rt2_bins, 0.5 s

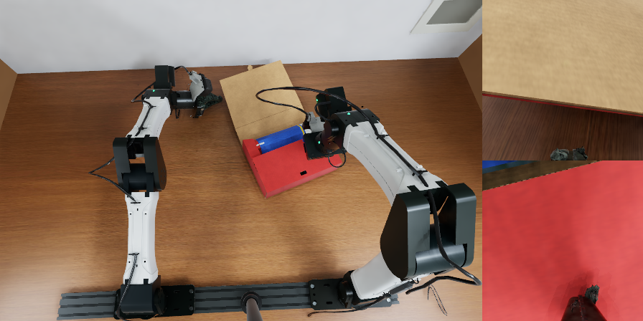R 375 -200 83, 21 2 -98, 13 -99 1, 0. L 592 78 33, 19 -93 -33, -98 -19 -2, 0. Camera 68 20 797, 37 -1 -93, -4 -100 -1

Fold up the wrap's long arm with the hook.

0 128 128 128 129 129 128 255 123 109 156 129 129 127 255
